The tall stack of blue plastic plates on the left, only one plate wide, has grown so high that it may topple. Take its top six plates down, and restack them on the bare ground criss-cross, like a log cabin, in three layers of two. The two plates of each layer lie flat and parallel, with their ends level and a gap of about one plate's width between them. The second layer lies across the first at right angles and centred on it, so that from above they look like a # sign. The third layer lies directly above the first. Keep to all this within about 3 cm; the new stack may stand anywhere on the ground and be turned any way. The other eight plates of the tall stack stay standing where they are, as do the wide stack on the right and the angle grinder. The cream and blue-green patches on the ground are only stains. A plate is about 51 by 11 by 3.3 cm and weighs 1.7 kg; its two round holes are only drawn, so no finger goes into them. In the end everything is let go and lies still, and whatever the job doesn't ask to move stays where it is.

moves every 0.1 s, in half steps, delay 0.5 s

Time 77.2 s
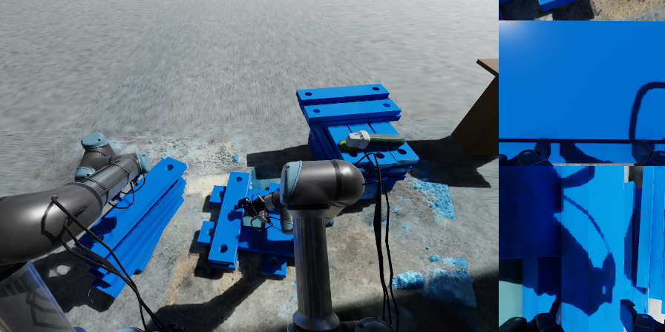C547 R481761412419557512444418508066 L365715407500600500455500411087

R427356460504512519500
R377378443504518529500
R340400430507520535500
R319418423509522540500
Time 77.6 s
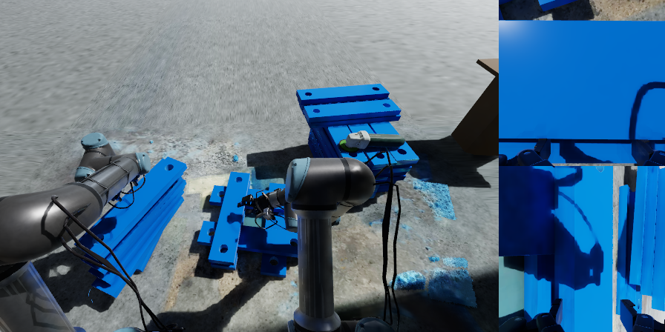C547 R486752412418557512444418508065 L365715407500600500455500411087

R306432415508522544500
R300438412510524544500
R298438412512524544500
R298440412514524546500
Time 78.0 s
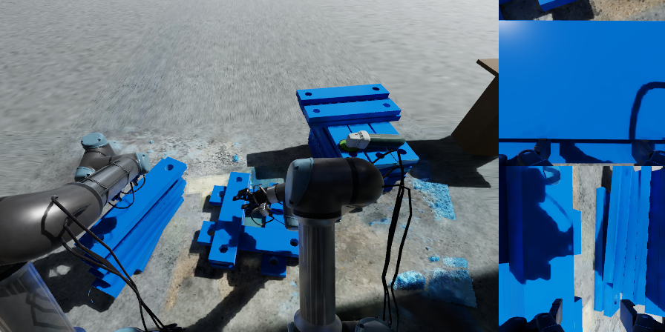C547 R479735408415551516450414509065 L365715407500600500455500411087

R298438412514524546500
R297440416514524546500
R295440418516524545500
R298448444513522538500
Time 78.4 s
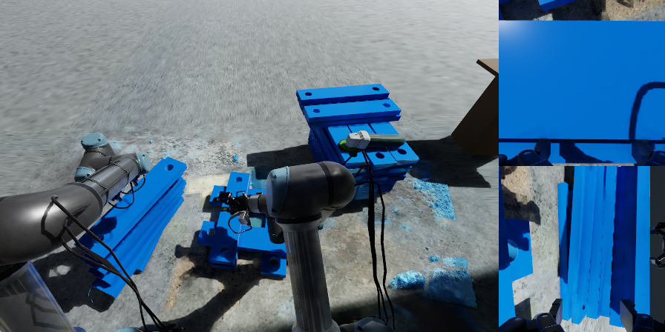C547 R459726401411538525463407509065 L365715407500600500455500411087

R300458471512518532500
R318472502507514521500
R337484526504508515500
R364492538501506508500
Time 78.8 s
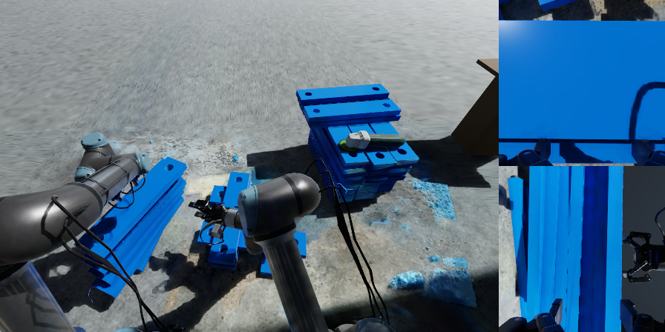C547 R432718390409517537484401505065 L365715407500600500455500411087

R385498543
R401502543
R411504542
R424504538
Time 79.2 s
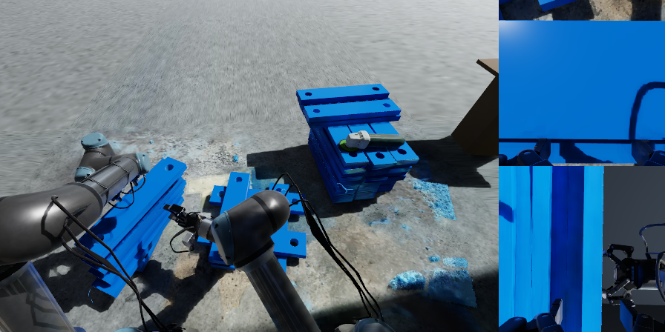C547 R411713385410503544497400500065 L365715407500600500455500411087

R435506536
R454506526
R470506516
R483506510
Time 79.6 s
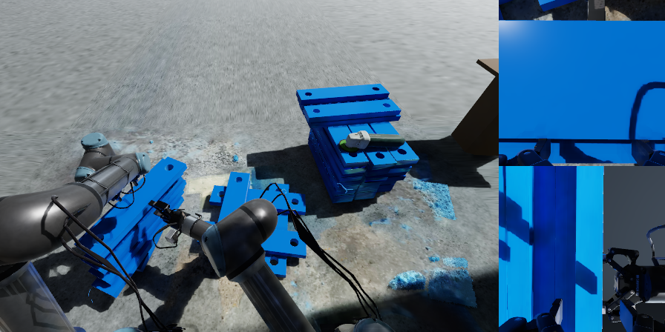C547 R393711390411499545500400499065 L365715407500600500455500411087

R491506505
R495506503
R500506502
R500506502
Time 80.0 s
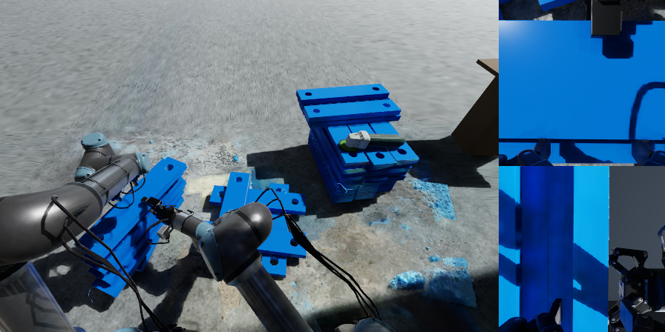C547 R385711394411499545501400499065 L365715407500600500455500411087

R500506502
R500506502
R500504500
R500504500
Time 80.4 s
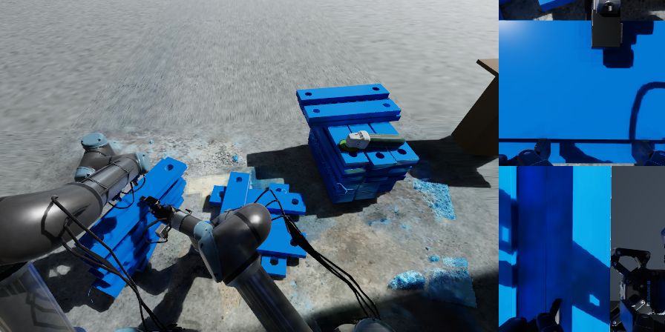C547 R384711395411499545501400499065 L365715407500600500455500411087

R502504500
R502504500
R502504500
R502504500
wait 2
R500502502500500500460 L494500503
R500502502500500500460 L483500508
R500502500500500500460 L465490517
L446480525
R500498500500500500460 L442448526
R500498500500500500460 L442418526
R500500502500500498465 L444392525
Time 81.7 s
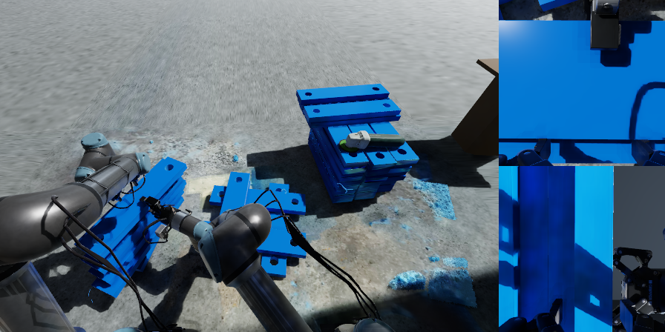C547 R384712395411500546500400500065 L365715407500600500455500411087

R500500502500500498465 L448376523
R500494502500500498465 L455376520
R498486500 L461382517
R498476500 L468402514
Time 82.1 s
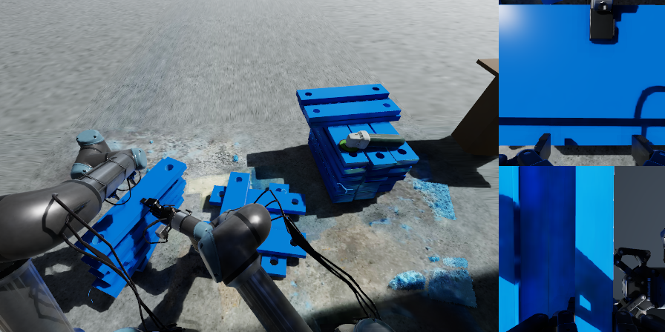C547 R384712395411499546501400500035 L360712409500600500455500411087

R498464500 L474420511
R500458500 L483446506
R500452500 L490466503
R498456500 L494480501
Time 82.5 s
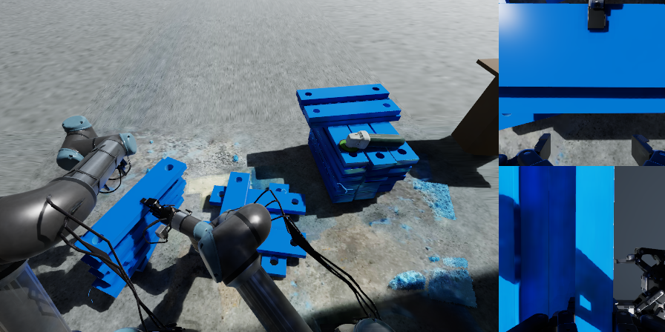C547 R384712395411500546500400500035 L354699412500600500455500411087

R498464502 L498488500
R498472502 L498492500
R498476502 L498494500
R498478500 L498496500
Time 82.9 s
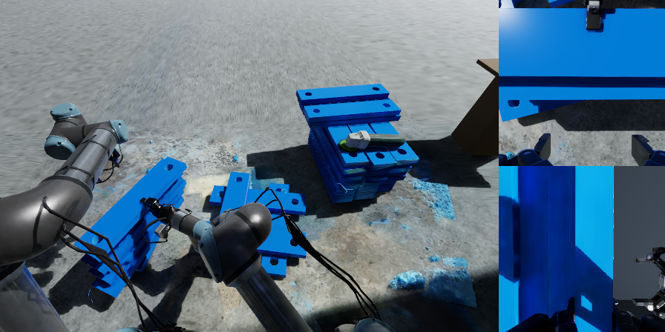C547 R384711395411502546499400501035 L351690414500600500455500411087

R498480500
R500480500
R500484500
R500486500
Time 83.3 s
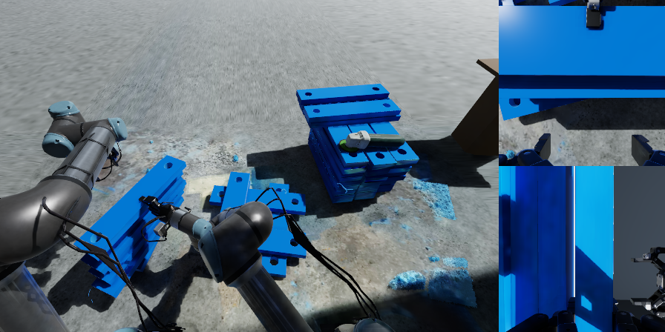C547 R384709395411502546499400501035 L350688414500600500455500411087

R500486500
R500488500
R500488500
R500490500
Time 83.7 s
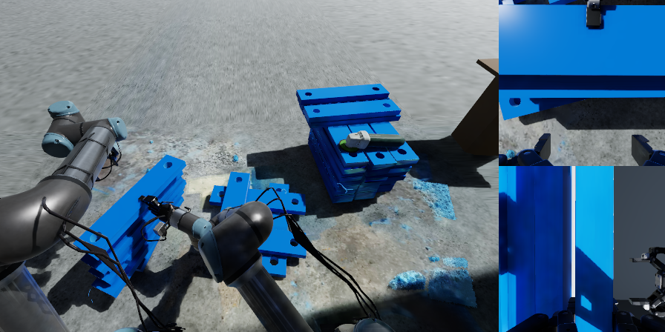C547 R384708395411501546499400501035 L350688414500600500455500411087

R500492500
R500492500
R500494500
R500496500
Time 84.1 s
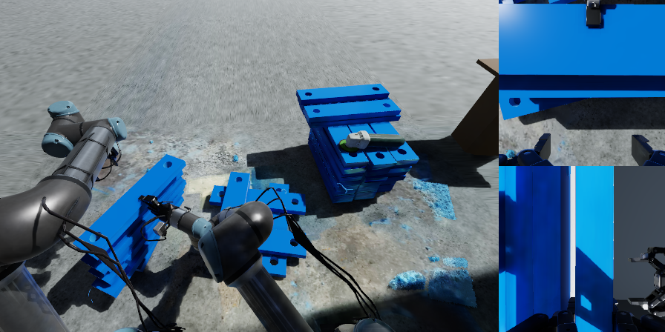C547 R384707395411501546499400500035 L350687414500600500455500411087

hold
hold
hold
hold
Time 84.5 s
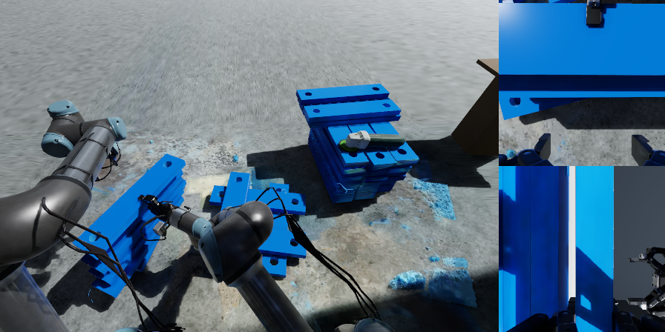C547 R384706395411501546499400500035 L350687414500600500455500411087

R511502495
R522500489
R546500476
R567500465
R600498451
R623498440
R656502436498498498490
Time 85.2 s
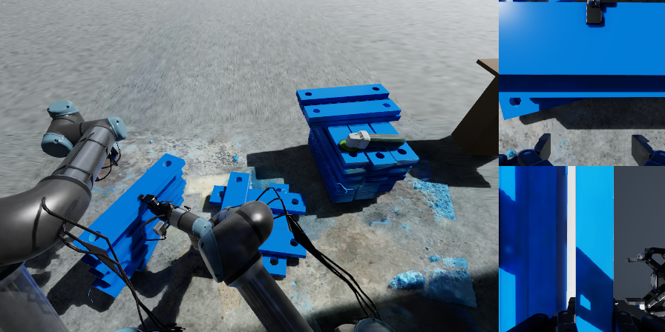C547 R384706395411500546500400500035 L350687414500600500455500411087

R682506438497496495490
R700514452493492489490
R714522469492490485490
R717532491489488480490
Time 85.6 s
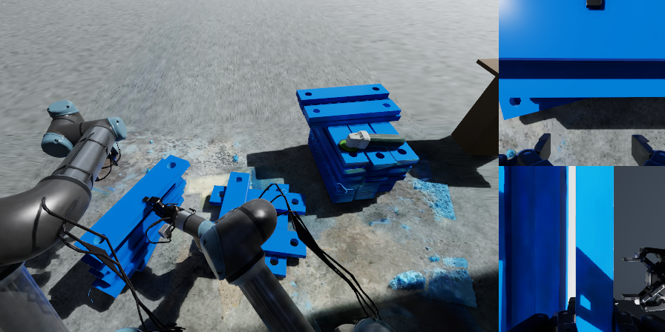C547 R391705391411500546500400500035 L350687414500600500455500411087

R721540510487486476490
R719546524487484474490
R719550534486484472490
R719550540486482470490
